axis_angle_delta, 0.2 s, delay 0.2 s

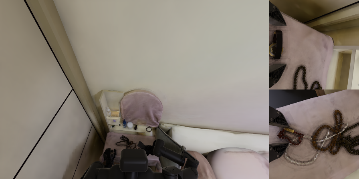R 296 -94 13, 15 35 -92, 93 -37 1, 38. L 267 244 22, 70 20 -68, 28 -96 0, 85. Camera -56 3 1339, 69 3 -72, 8 -100 4

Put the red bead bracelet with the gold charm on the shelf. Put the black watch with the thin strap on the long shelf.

right position: 0.0 -0.1 0.0; rotation: 0.73 0.25 0.63 0.1; gripper: 0.0
left position: 0.0 0.0 0.0; gripper: 5.3
